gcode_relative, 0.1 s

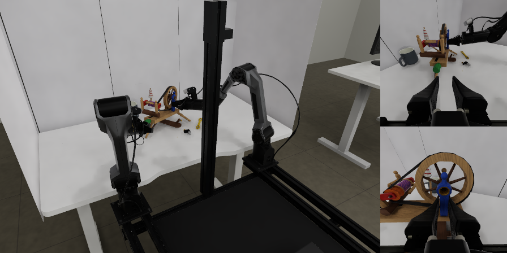R 441 -82 121, 80 57 -17, 55 -82 -16, 17. L 280 138 126, 63 -68 -38, -74 -68 -1, 29. Camera -711 420 705, 77 -40 -50, -46 -89 0

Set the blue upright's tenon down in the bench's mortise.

T1 G91 G1 X0.5 Y0.0 Z0.4 A0.0 B0.0 C0.0 S3.9
T2 G91 G1 X0.0 Y0.0 Z0.0 A0.0 B0.0 C0.0 S29.7
